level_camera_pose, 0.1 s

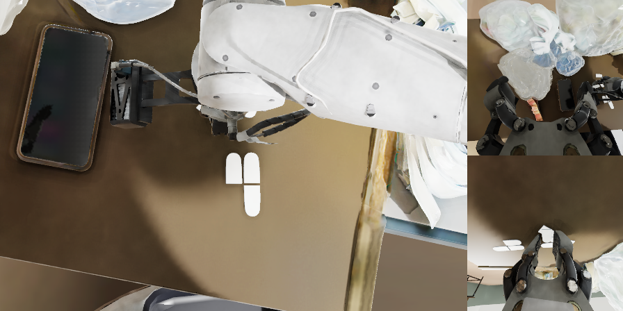R 139 864 229, 6 100 6, 0 -6 100, 24. L -137 630 294, 20 59 78, 97 -1 -24, 120. Camera 880, 18 97 19, 98 -18 0
R535716307506600506500494600024 L466657324520559578597499476120

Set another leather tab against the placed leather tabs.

R535716307506600506499494600013
